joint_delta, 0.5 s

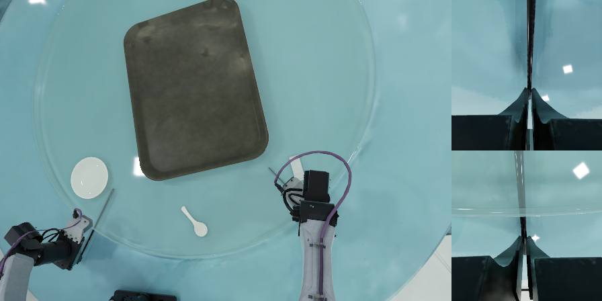R joints -4 101 59 -48 3 -49, 263 -287 -8, -1 -6 -100, 70 -71 4, 5. L joints 55 97 55 -49 0 77, 122 465 -6, -1 -1 -100, -38 -92 1, 3. Camera 304 -209 909, 17 22 -96, 4 -98 -21

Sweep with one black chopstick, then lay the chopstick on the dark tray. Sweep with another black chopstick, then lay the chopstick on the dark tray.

R520571579441500622495 L425580609478518514497
